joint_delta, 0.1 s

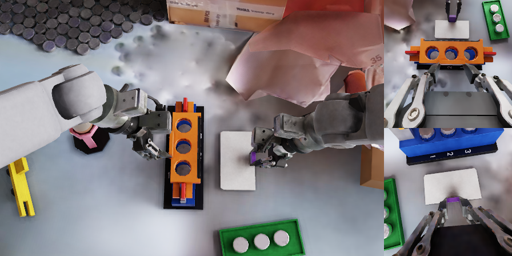R joints -130 -40 54 112 67 -11 -11, 359 -160 21, 9 41 -91, 97 -22 0, 30. L joints 138 54 -82 -98 -55 11 40, 410 38 106, -12 -48 -87, -98 22 1, 56. Camera 118 44 1002, 34 -7 -94, -20 -98 0

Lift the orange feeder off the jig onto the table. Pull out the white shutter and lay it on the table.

R494497502497499502502470 L459485488480484520528459
